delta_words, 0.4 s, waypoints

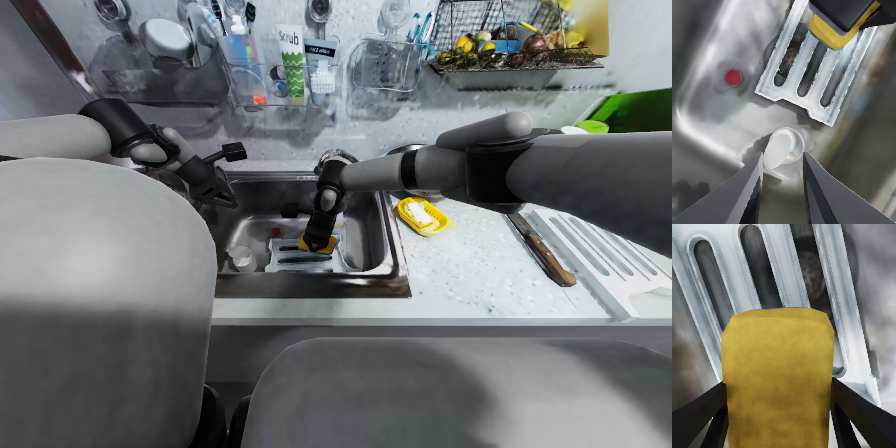R -61 505 422, -25 97 5, 21 0 98, 60. L -254 351 420, 36 92 19, 47 0 -88, 26. Base. Camera 441, -1 72 70, 100 1 0

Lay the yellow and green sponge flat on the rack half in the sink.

R left 13 down 36 away 3 ccw 1 close 5 L right 0 tipaway 0 open 1 B500500500
